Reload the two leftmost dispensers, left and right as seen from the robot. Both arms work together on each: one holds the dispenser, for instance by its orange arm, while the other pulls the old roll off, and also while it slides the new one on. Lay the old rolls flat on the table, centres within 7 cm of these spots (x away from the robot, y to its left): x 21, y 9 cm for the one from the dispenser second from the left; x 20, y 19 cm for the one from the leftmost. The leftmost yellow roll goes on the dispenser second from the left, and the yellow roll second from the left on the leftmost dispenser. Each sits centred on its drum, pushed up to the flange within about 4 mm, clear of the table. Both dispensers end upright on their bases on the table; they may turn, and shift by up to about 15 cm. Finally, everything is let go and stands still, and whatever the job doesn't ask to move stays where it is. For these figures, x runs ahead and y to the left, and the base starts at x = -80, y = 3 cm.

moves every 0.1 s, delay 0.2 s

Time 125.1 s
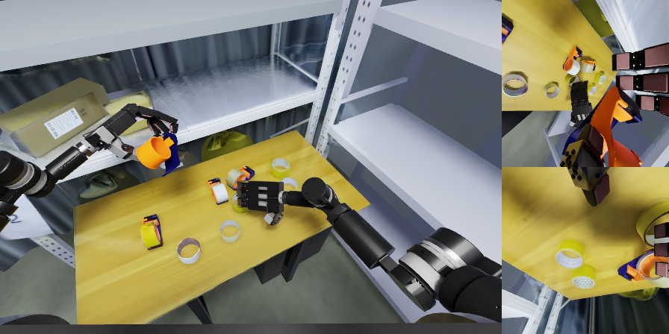C548 R520712385476596484465508593106e590637287 L428628384597485480476462411055e334628277 E500548

R510501490
R510501490
R510501489
R509501491
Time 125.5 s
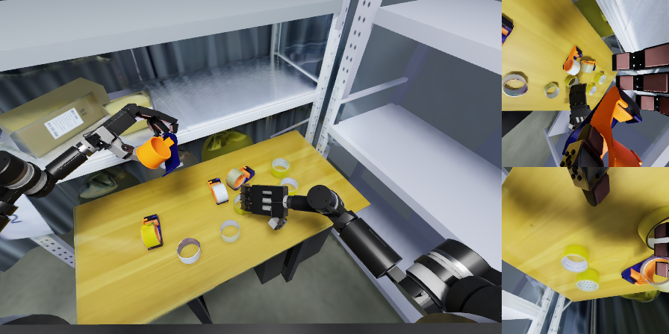C548 R524712381476596483465508593106e594641284 L428628384597485480476462411055e334628277 E500548

R509501491
R509500490
R509500490
R510500490
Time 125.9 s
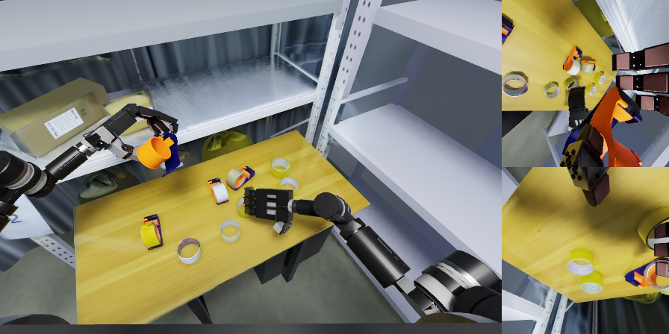C548 R528712377476596483465508593106e598644279 L428628384597485480476462411055e334628277 E500548

R510500489
R509501491
R506501493
R505500495
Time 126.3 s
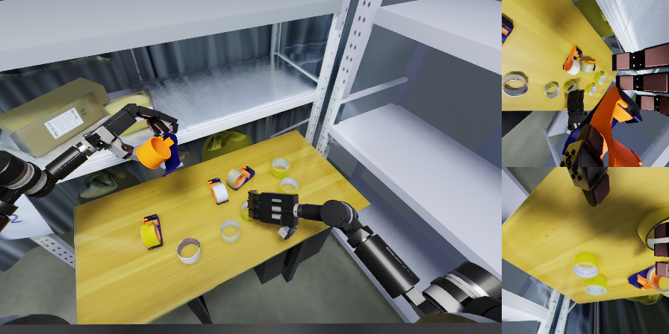C548 R531712373476596484465508593106e602647274 L428628384597485480476462411054e334628277 E500548

R500496500
R496492505
R494478507
R495466506
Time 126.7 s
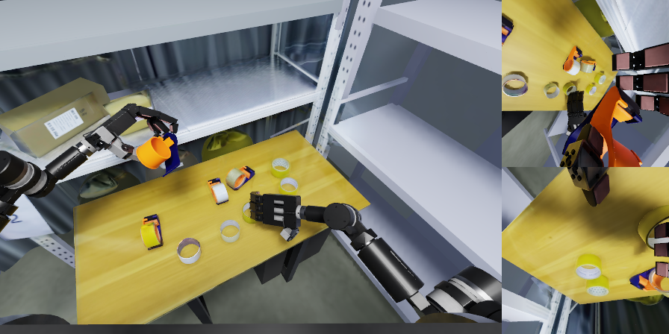C548 R532710372476596483465508594106e603648273 L428628384597485480476462411054e334628277 E500548

R497463504
R499464502
R500480501
R500495502
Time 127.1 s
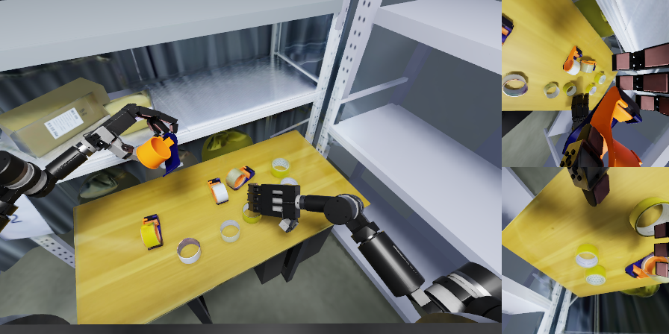C548 R531698373476596483465508593106e603647275 L428628384597485480476462411054e334628277 E500548

hold
hold
hold
hold
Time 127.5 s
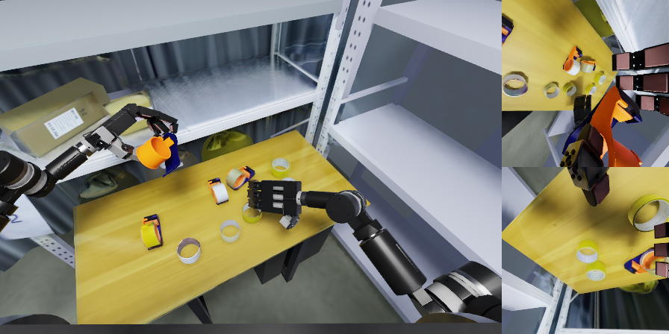C548 R531695373476596483465508594106e602647275 L428628384597485480476462411054e334628277 E500548

R496501501501499501500e499500500
R484505503504498501500e495501498
R472510504509498502500e489502496
R465513505512498502500e486503492
R465516504513499501500e483502492
R469515503513500500500e483502492
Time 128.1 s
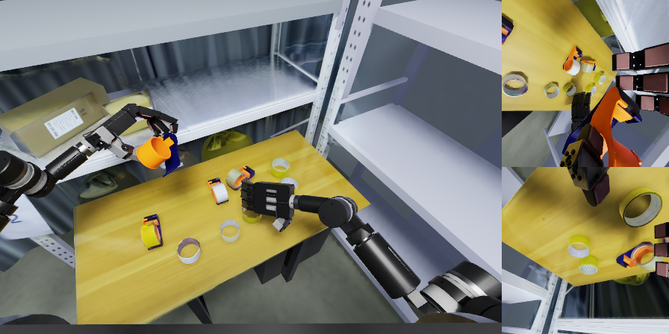C548 R523697376475597493463497593106e600647274 L428628384597485480476462411054e334628277 E500548

R476514501512502499500e484501492
R483510501510502498500e487501494
R491507499505501498500e492500496
R497503499e497500499
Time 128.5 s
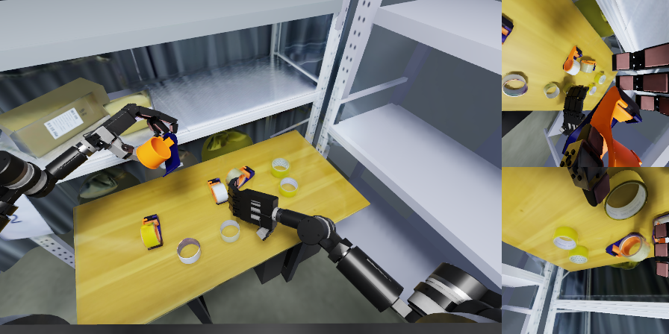C548 R511702378476596513464479591106e593648271 L428628384597485480476462411054e334628277 E500548

hold
hold
hold
hold
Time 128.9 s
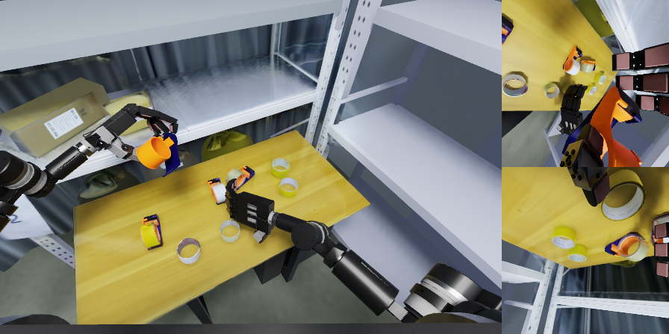C548 R510704378477596516464477590106e592648271 L428628384597485480476462411054e334628277 E500548

R501505503500500500490
R501510505500500500490
R502512506
R503513506
R503513507
R502511506
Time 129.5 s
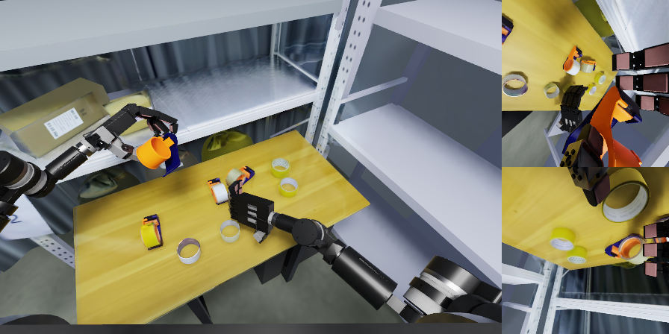C548 R510708380477596516464476590096e592646274 L428628384597485480476462411054e334628277 E500548

R501512503
R500513501
R500514500
R499514500
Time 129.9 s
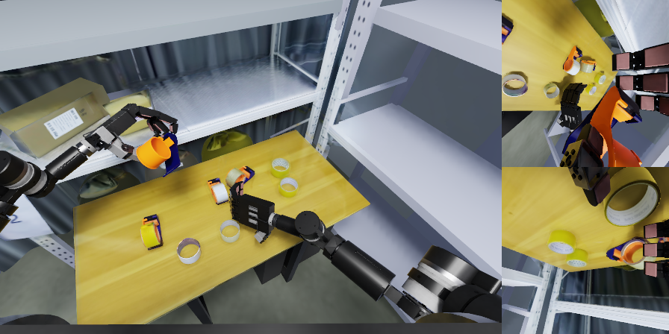C548 R511713382477596516464476590096e592644279 L428628384597485480476462411054e334628277 E500548

R498513501
R496512502
R495507502500500501490
R494501503500500501490
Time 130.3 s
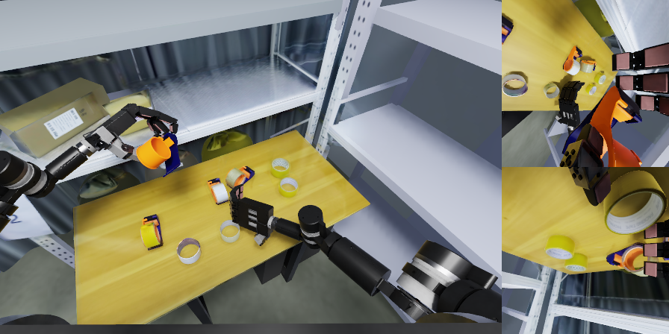C548 R511719382478596516464476590096e589642281 L428628384597485480476462411054e334628277 E500548

R496500502499501501490
R497499501499500500488
R499500501500500500489
R500500501501500500489
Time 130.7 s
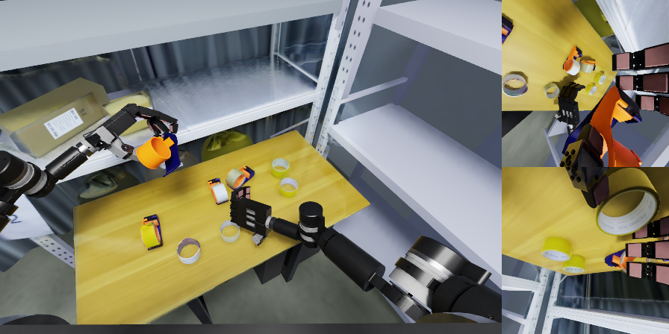C548 R509720383477596516464476590075e584639282 L428628384597485480476462411054e334628277 E500548

hold
hold
hold
hold
